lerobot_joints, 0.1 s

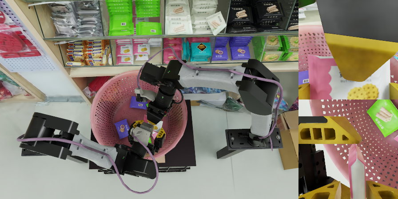R joints 65 112 81 -54 -40 10, 62 -13 104, -55 34 -76, 64 -42 -65, 24. L joints -106 114 53 5 -70 -61, 44 -2 80, 84 -45 -29, -44 -89 12, 72. Camera -173 -3 979, 34 1 -94, -3 -100 -2
{"right_j1.pos": 65.1, "right_j2.pos": 111.8, "right_j3.pos": 81.0, "right_j4.pos": -53.9, "right_j5.pos": -40.0, "right_j6.pos": 10.2, "right_grip.pos": 25, "left_j1.pos": -106.1, "left_j2.pos": 113.6, "left_j3.pos": 53.1, "left_j4.pos": 5.2, "left_j5.pos": -69.6, "left_j6.pos": -61.0, "left_grip.pos": 76}

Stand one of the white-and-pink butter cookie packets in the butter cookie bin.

{"right_j1.pos": 65.1, "right_j2.pos": 111.6, "right_j3.pos": 79.7, "right_j4.pos": -52.5, "right_j5.pos": -39.6, "right_j6.pos": 10.2, "right_grip.pos": 19, "left_j1.pos": -106.1, "left_j2.pos": 113.6, "left_j3.pos": 53.1, "left_j4.pos": 5.2, "left_j5.pos": -69.6, "left_j6.pos": -61.0, "left_grip.pos": 73}
